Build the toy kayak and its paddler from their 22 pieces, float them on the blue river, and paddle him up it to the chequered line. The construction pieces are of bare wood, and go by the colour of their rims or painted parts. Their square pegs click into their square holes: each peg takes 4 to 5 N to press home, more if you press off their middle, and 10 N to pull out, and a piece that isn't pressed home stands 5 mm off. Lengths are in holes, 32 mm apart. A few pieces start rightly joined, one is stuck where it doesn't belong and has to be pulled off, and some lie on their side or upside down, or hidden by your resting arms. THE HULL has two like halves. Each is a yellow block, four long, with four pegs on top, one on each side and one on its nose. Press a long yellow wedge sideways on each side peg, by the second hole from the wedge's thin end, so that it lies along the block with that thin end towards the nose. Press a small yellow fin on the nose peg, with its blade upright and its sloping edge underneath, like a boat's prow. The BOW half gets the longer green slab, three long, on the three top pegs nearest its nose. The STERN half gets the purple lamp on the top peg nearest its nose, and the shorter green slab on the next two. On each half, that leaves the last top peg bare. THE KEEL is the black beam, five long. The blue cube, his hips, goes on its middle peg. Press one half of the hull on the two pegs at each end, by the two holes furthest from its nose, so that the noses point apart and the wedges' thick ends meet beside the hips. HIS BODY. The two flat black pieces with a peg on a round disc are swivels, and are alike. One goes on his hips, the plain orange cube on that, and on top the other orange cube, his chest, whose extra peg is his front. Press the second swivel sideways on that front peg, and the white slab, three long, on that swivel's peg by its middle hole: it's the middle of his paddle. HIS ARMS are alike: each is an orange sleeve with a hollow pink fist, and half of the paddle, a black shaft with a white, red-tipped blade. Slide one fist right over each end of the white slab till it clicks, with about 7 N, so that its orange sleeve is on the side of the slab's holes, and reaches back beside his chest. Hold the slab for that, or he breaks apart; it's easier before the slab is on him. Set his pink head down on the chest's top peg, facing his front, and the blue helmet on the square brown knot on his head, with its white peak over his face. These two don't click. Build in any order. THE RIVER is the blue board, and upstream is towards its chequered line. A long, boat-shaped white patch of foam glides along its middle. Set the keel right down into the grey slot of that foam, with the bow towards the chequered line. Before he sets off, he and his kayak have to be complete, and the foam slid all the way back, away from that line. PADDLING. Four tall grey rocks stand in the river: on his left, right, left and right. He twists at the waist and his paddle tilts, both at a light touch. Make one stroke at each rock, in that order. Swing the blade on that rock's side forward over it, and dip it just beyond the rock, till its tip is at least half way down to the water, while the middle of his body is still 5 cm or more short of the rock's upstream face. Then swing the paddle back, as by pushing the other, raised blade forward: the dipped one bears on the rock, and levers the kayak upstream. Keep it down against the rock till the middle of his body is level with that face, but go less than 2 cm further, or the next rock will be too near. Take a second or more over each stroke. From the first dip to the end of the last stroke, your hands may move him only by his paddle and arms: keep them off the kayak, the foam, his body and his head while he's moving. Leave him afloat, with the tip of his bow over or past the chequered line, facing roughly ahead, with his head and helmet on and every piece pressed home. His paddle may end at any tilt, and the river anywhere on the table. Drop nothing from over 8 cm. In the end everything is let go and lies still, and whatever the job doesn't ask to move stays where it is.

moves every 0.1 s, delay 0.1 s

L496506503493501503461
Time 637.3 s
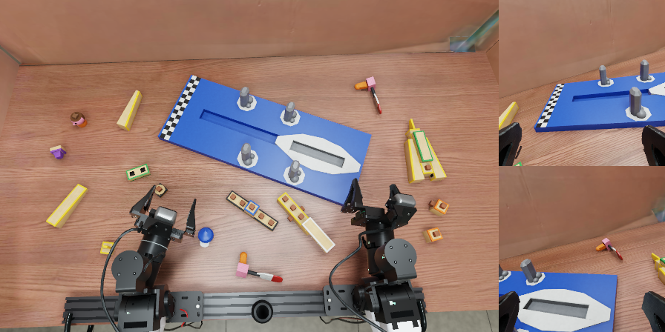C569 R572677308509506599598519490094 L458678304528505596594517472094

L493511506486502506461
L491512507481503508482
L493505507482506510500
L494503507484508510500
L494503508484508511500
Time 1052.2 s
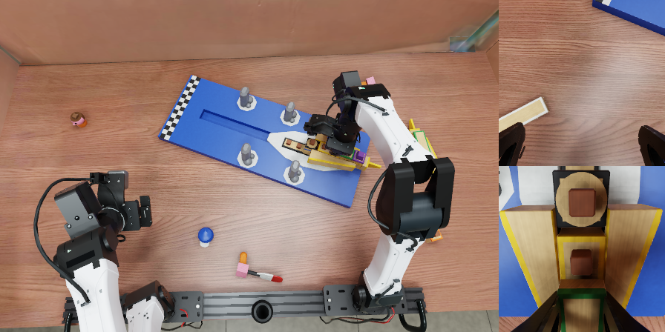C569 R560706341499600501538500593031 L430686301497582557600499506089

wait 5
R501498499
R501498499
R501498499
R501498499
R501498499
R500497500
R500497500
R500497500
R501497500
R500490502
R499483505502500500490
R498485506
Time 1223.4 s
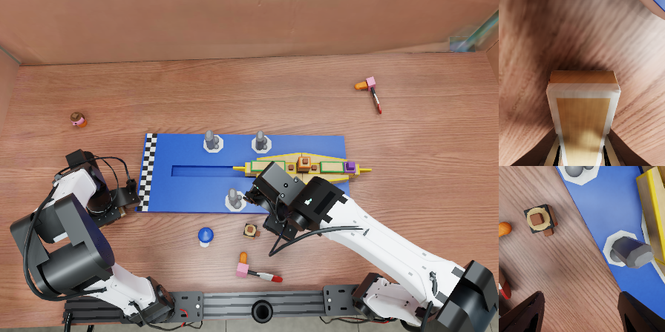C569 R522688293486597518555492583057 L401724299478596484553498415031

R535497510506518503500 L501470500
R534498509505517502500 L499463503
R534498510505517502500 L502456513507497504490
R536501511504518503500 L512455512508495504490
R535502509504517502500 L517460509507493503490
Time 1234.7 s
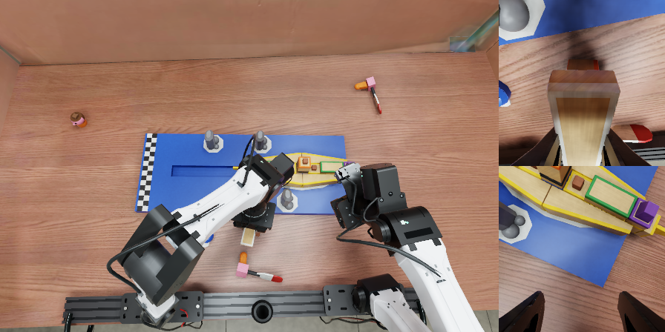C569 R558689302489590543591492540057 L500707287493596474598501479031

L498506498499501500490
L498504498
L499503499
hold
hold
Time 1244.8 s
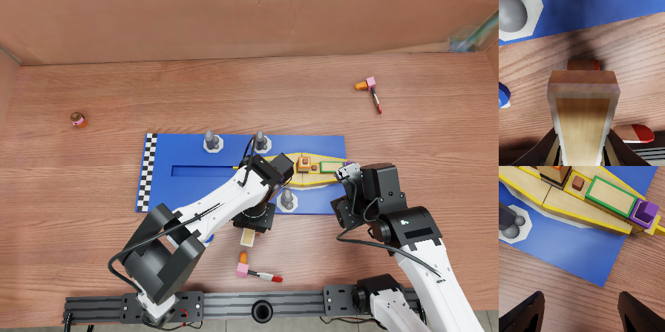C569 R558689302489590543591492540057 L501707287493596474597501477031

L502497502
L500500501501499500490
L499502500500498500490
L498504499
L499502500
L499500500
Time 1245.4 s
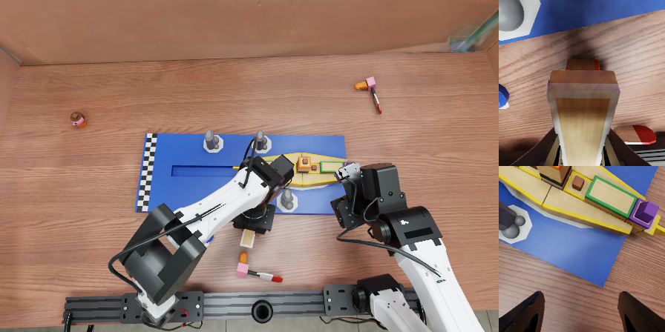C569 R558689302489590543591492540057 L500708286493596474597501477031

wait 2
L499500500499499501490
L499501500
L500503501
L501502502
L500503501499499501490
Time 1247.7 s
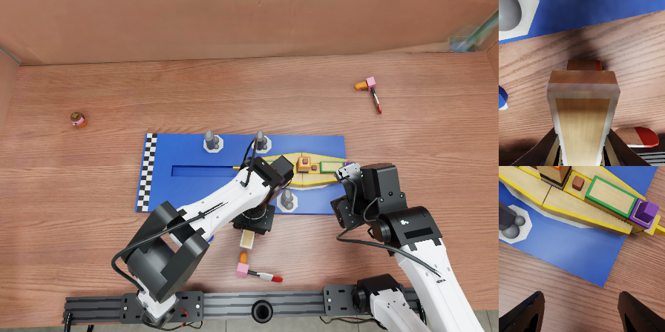C569 R558689302489590543591492540057 L500709286492596473597502478031

L491526499498499506490
L491525499498499506490
L491525500498499506490
L496516501499498503490
L501507503501498500490
L501508503
L500509501
L499510501
L499510501
L499510501
L499509501
L499510501
L499510501
L501502502
L502494503501499500490
L504486505502499499490
L506479507504499497490
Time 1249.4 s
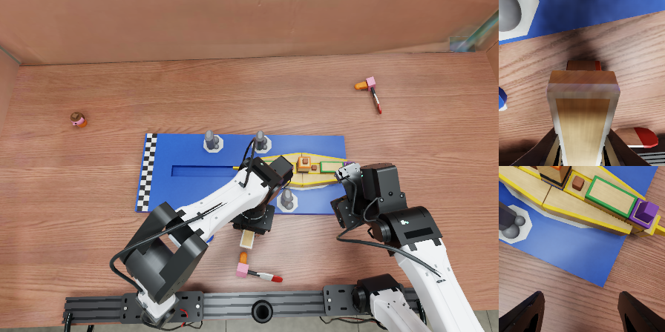C569 R558689302489590543591492540057 L500709286493596473598501478031

L509481505504500497490
L510484503504501497490
L507489502503501498490
L504493502503500498490
L503495502502500499490
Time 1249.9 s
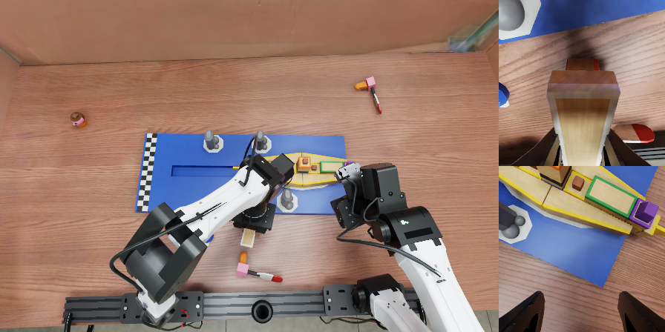C569 R558689302489590543591492540057 L500708287493596473598501478031

L501498502
L500500502501499500490
L499502500
L499502499
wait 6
L500500500
L500501501500499500490
L501502500
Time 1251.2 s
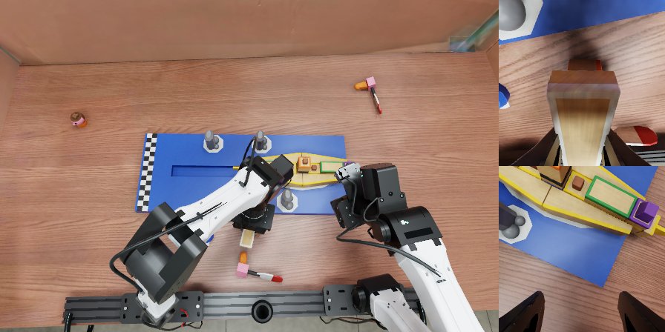C569 R558689302489590543591492540057 L500709286492596473598502478031

L500503500499499501490
L500504499
L499505499498500502490
L499505499498500502490
L499506499498500502490
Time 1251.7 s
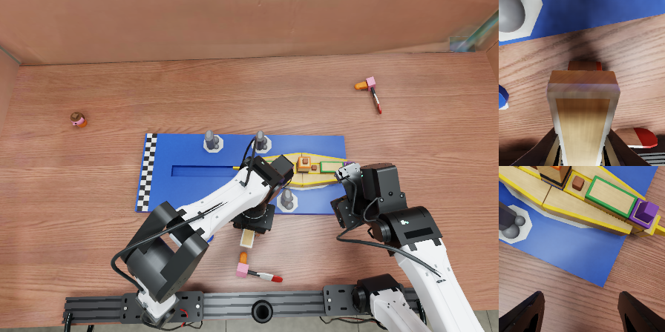C569 R558689302489590543591492540057 L500709286492596473598502479031

L500507499498500502490
L499508499497500502490
L498509498497500503490
L498510498496500503490
L498511498496500503490
L497514498497500503490
L496516498498500503490
L494519498498500504490
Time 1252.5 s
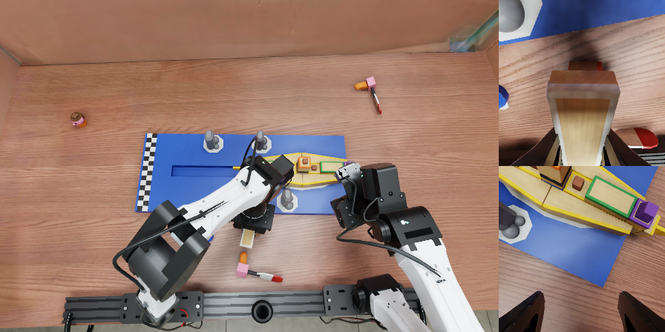C569 R558689302489590543591492540057 L500710287492596473598503479031

L492523497499500504490
L491518496499500505490
L490516496498500506490
L490516496498500506490
L490516496498500506490
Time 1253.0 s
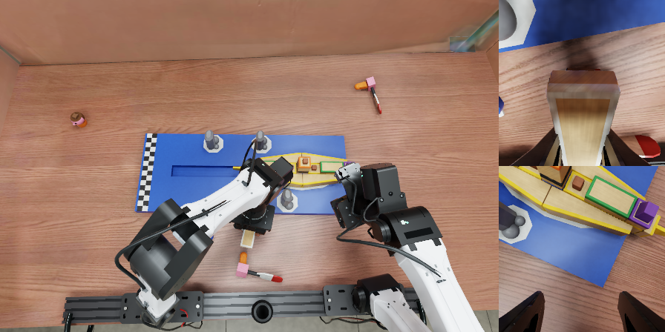C569 R558689302489590543591492540057 L500712287492596473598502479031

L490516496498500506490
L490516496498500506490
L495507498499500503490
L500498500500499499490
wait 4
R488504493498495501476 L499484499
R476507485495489502476 L499469499
R471509482494487502488 L501462502
R470511479492486503500 L501456511508499495490
R469513477491486503500 L492455513511499495490
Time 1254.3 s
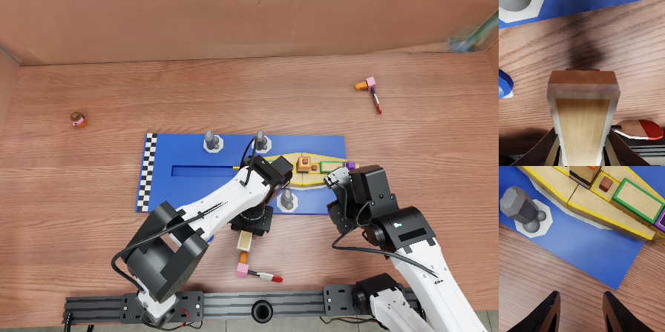C569 R549690297482591537584495555034 L498704285491595472598504480031

R469513476491487503500 L485457512512498496490
R470514476490487503500 L477463515514498496490
R472514476490488503500 L470470516516498497490
R472515475490488503500 L461475513516498498490
R479512480492492502500 L470484509512500499490
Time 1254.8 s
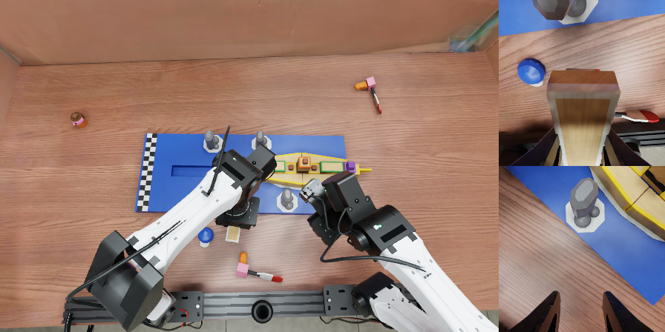C569 R538693291473593526572502570034 L488692288496599486599502487031

R479512480491491502500 L469487509513501500490
R476513479491490502500 L466489510514501500490
R471513477491488503500 L458487511516500500490
R479510482493492503500 L470488510513501500490
R479509482493491503500 L469492509513502501490
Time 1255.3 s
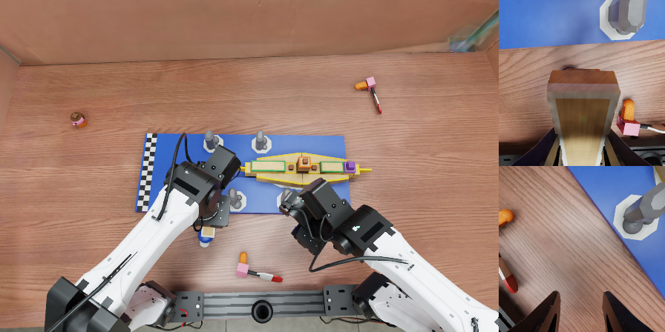C569 R528696284469594513560509579034 L474689291498600503600502493031

R476510480492490503500 L465495510514502501490
R470512476491487503500 L456494510516500501490
R479508482493491502500 L469493508512502501490
R476507481493490503500 L476495505510504502490
R469506479492487504500 L479498506510504501490
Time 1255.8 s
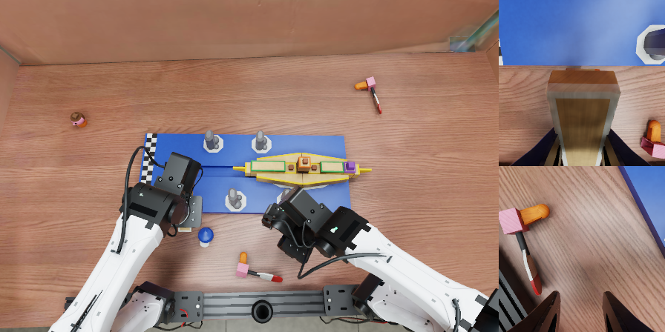C569 R520700278466594501548516586034 L462689294499598520600501498031

R469506479492487504500 L480497505510503500490
R467505478492486504500 L480496505511503500490
R467504478492485504500 L481497505510504500490
R468504479492485504500 L483497503509504500490
R478502484494489504500 L491497502506505499490
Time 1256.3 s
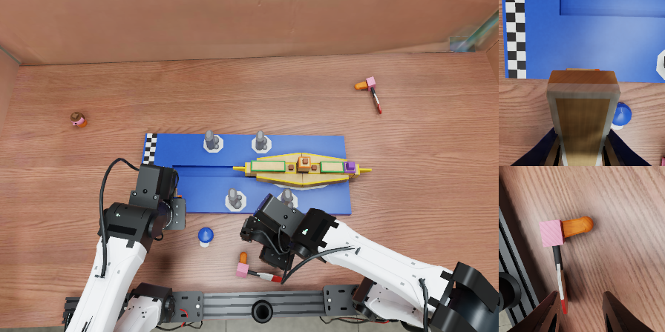C569 R508704270466593485531526591034 L452689296498594533600502502031

R486499488495493504500 L498496501504505499490
R490496490496496505500 L503496502502505499490
R490502491497496504500 L503498502501504499490
R491508491498496502500 L502499502500504500490
R495513490498497500500 L502500502499504500490
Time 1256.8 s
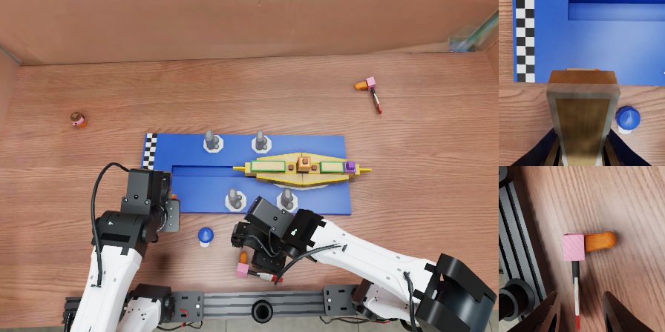C569 R503705268462590481524530592034 L451690296498594535600502500031

R499514489498498499500 L502500502499503500490
R502515489498498498500 L501501502499503500490
R504517488497499497500 L501500502499503500490
R504518489497499497500 L501501502
R505518489497499497500 L501501502499502501490
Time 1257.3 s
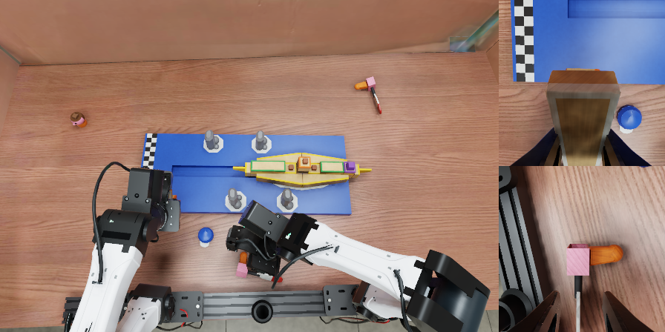C569 R501707267461590481521529593034 L451690296498594533600502500031

R506516490497500496500 L501500502
R507513491497500496500 L501499502
R506511492497501497500 L502499502
R506510492497501497500 L502499502
R507510492497501497500 L502499502
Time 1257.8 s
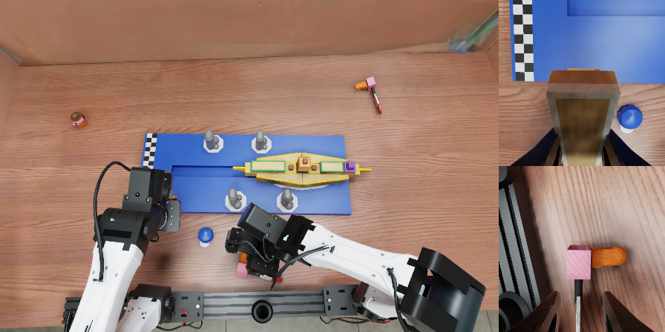C569 R501709266461590480521530593034 L451691296498594533600502500031

R507509492497500497500 L502498502
R507509492497500497500 L502498503
R506509492497500497500 L501498503
R506509492497500497500 L501497503
R506509493497500497500 L502497502
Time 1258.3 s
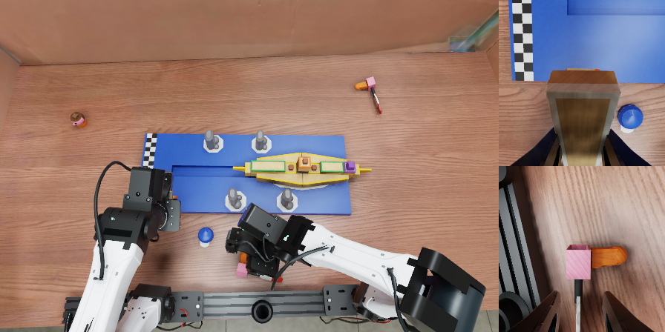C569 R501709266461590480521530593034 L451691296498595532600502499031

R506509493498500497500 L502497502
R506508493498500497500 L501497502
R506508492498500497500 L501497502
R506508493498500497500 L502497502
R506508493498500497500 L502497502
R506508493498500497500 L501497502
R506508493498500497500 L501497502
R506508493498500497500 L502497502
R506508493498500497500 L502497502
R506508493498501497500 L501497502
R506508495498501497500 L501497502
R504505497 L502497502
R503504498 L502497502
R503503498 L501497502
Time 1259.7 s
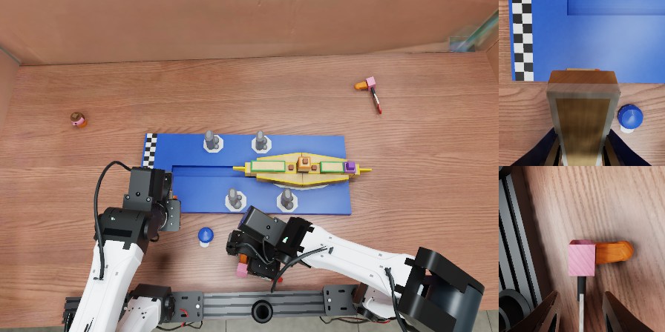C569 R502710265463590479521531593034 L451691296498595532600502499031

R503503498 L501497502
R503503498 L502497502
R502511496 L502497502
R501517493499501500500 L501497502
R502520492 L501497502
R503516493 L502497502
R502513495 L502497502
R501511496 L501497502
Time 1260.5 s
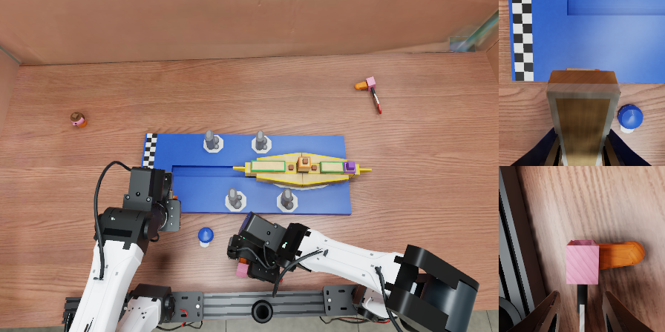C569 R501716263462590479521531593034 L451691296498595532600502499031

R502511496 L501497502
R502511496 L502497502
R502511496 L502497502
R502511496 L501497502
R502508497 L501497502
